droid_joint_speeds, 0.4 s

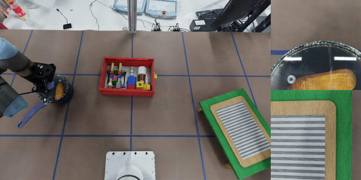R joints 77 -125 130 -82 138 1, 265 -674 252, -3 8 -100, 30 -95 -8, 43. L joints -51 -98 -109 -92 -122 43, 466 446 137, 0 7 -100, -100 0 0, 63. Camera 188 -20 788, 36 -1 -93, 0 -100 1

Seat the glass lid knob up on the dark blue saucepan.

[0.00, 0.00, 0.00, 0.00, 0.00, 0.00, 0.50, -0.01, 0.00, 0.02, -0.04, -0.03, 0.00, 0.73]
